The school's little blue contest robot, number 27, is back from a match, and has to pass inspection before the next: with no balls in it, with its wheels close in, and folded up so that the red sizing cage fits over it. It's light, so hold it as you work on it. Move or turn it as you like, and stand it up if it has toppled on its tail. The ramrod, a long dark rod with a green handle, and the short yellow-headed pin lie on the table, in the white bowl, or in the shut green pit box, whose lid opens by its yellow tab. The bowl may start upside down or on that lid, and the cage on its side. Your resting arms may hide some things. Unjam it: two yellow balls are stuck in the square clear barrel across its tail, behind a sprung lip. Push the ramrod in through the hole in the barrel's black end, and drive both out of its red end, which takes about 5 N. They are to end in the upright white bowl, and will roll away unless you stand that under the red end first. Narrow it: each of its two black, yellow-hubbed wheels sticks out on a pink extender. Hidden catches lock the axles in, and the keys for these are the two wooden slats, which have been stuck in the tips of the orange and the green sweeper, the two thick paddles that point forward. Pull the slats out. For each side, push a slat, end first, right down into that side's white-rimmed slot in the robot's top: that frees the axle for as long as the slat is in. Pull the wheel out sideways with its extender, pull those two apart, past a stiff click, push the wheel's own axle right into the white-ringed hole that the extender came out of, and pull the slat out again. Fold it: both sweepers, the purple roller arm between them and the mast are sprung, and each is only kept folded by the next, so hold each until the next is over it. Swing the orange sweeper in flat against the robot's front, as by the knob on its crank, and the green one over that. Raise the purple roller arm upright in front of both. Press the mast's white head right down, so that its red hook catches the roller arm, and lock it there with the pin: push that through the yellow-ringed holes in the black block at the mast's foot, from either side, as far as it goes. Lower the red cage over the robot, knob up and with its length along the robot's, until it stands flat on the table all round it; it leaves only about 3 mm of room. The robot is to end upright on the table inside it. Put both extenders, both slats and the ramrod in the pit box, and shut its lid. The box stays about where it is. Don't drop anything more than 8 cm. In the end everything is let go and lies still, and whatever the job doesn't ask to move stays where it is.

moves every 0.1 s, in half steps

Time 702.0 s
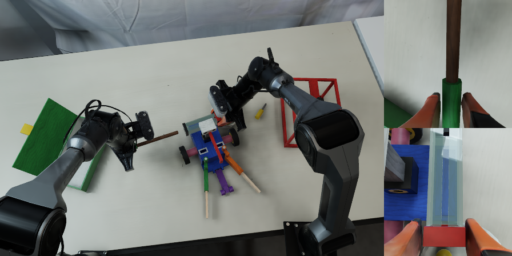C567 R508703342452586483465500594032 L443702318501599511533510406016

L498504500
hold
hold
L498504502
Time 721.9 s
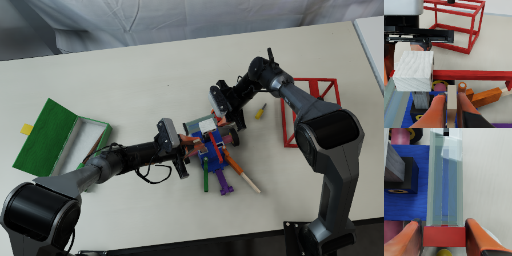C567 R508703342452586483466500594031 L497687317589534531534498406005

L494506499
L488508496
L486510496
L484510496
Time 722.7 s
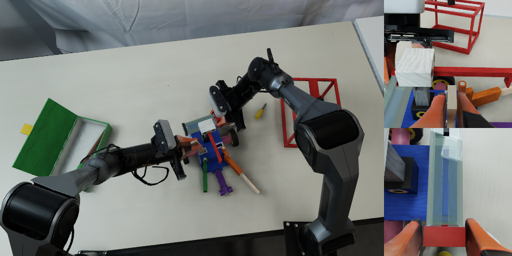C567 R508703341451586483466500594031 L495687316589533532534498406005

R502498502 L513520508490500533496
L519532511489500539496
L519540511489498537496
R501500504 L509546505490496529496
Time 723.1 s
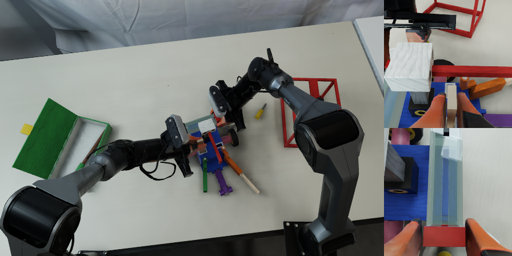C567 R508703341451586483466500594031 L498690318582549529534498406005

R501500504 L502552502493498521496
L494550499494498515496
L490546497496500514496
L490536497496498512496
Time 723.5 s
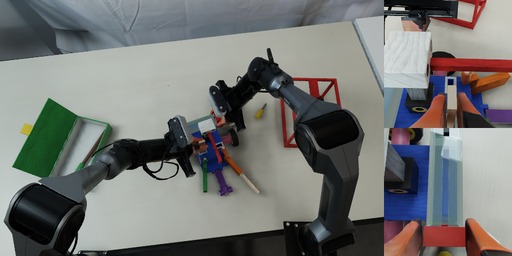C567 R508703341451586483466500594032 L499693318580553528535498406005

L490536497496498512496
L490536497496498512496
L490536497496498512496
L491536495496498512496
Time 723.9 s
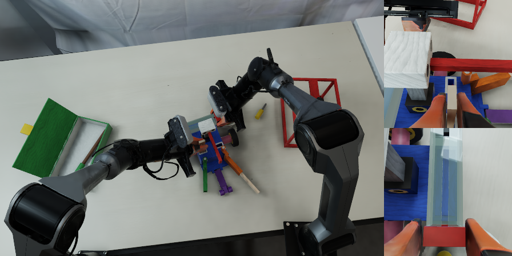C567 R508703342452586483466500594032 L499694318580552528535498406005

L491536495496498512496
L491536495496498512496
L491536495496500514496
L494520497497500508496
L498506500500500502496
L498508500499500504515
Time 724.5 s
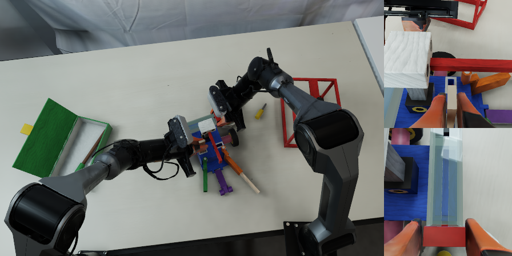C567 R508703342452586483466500594031 L499694318580552529535498406007

L498510498499500504515
L498510498497500504510
L498506500
L498504500
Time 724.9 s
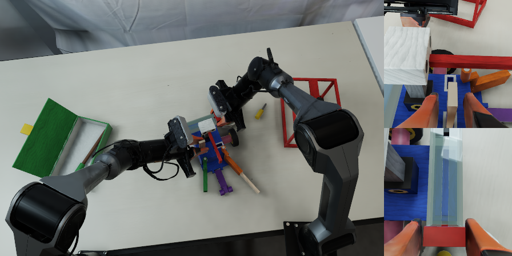C567 R508703342452586483466500594031 L499694318580553528535497406019

L498504500
L481492493
L463480487
L454478486502500502540
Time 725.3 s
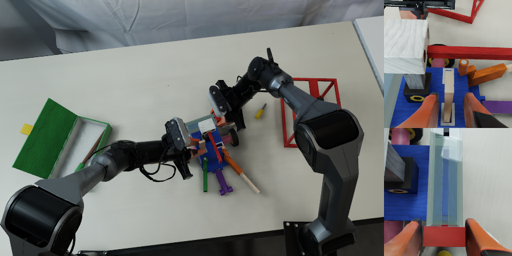C567 R508703342452586483466500594031 L495694316579555528535497406026

L451478487502500502540
L449500487499500504540
L445520489499502506527
L433548491498502512514
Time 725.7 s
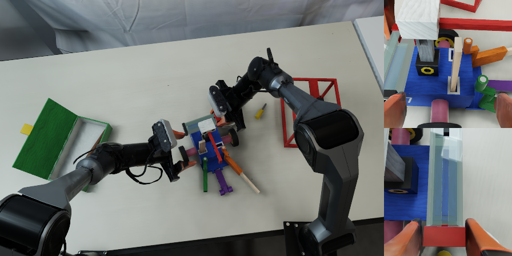C567 R508703342452586483466500594031 L486695315577558528536497407078

L422564494498502516500
L432564493498504514500
L446552493498504512500
L473528494499504506500
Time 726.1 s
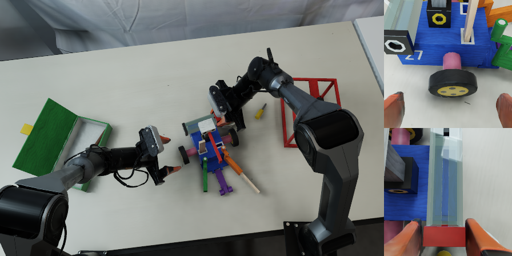C567 R508703342452586483466500594031 L476705314572564527536499407080

L490510497
L499502496
hold
hold
L510510501
